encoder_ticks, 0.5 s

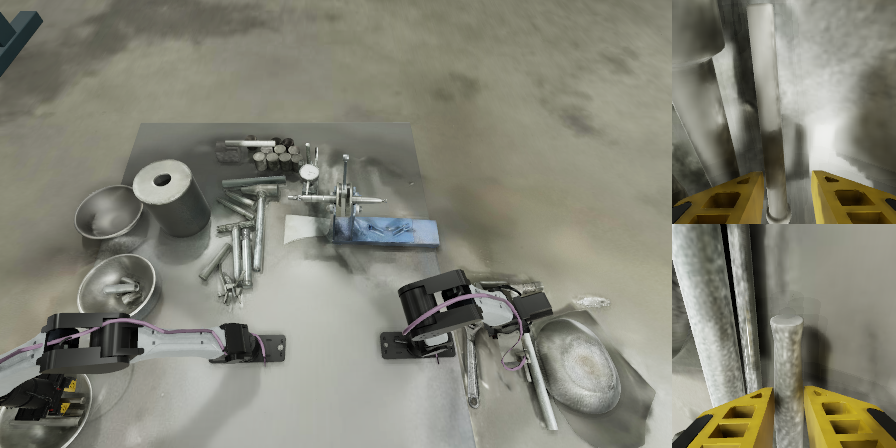R joints -81 68 25 -20 3 97, 32 -480 25, 1 -46 -89, -2 89 -46, 17. L joints 105 130 106 -68 0 17, -108 649 37, 0 -2 -100, 100 -4 0, 25. Camera -193 20 969, 52 -3 -85, -3 -100 2
1129,2827,2336,1822,2087,3152,17,3238,3522,3255,1280,2048,2238,25

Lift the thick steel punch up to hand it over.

1129,2820,2345,1828,2085,3152,0,3238,3522,3255,1280,2048,2238,25
